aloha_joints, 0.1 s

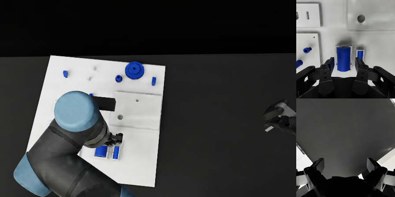R joints -203 -116 115 -90 -91 17, 337 -254 309, 1 -2 -100, -65 -76 1, 85. L joints -214 -89 134 -136 -90 -27, 394 147 66, 1 0 -100, -13 -99 0, 43. Camera 224 19 848, 36 -1 -93, -2 -100 0
[-3.736, -1.554, 2.343, -2.365, -1.571, -0.466, 0.51, -3.550, -2.023, 2.007, -1.574, -1.587, 0.303, 1.00]

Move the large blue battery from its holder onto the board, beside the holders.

[-3.734, -1.561, 2.358, -2.372, -1.571, -0.465, 0.51, -3.550, -2.023, 2.007, -1.574, -1.587, 0.303, 1.00]
